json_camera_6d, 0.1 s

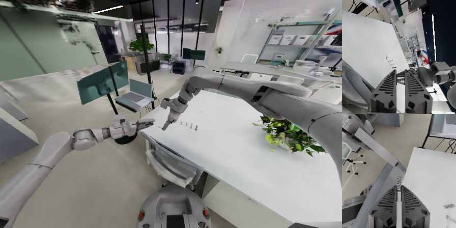R -46 95 652, -44 70 57, 24 -52 82, 13. L -125 55 628, 78 -16 60, 37 -66 -65, 28. Base. Camera 667, 0 -78 -62
{"right": {"position": [-0.046, 0.095, 0.652], "rotation": [-0.867, -0.495, -0.057, 0.243, -0.520, 0.819], "gripper": 0.013}, "left": {"position": [-0.125, 0.055, 0.628], "rotation": [-0.499, -0.736, 0.457, 0.372, -0.659, -0.654], "gripper": 0.028}, "base": [0.000, 0.000, 0.000]}

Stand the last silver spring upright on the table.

{"right": {"position": [-0.069, 0.085, 0.650], "rotation": [-0.860, -0.507, -0.067, 0.243, -0.519, 0.820], "gripper": 0.000}, "left": {"position": [-0.145, 0.071, 0.627], "rotation": [-0.566, -0.637, 0.523, 0.291, -0.748, -0.597], "gripper": 0.030}, "base": [0.000, 0.000, 0.001]}
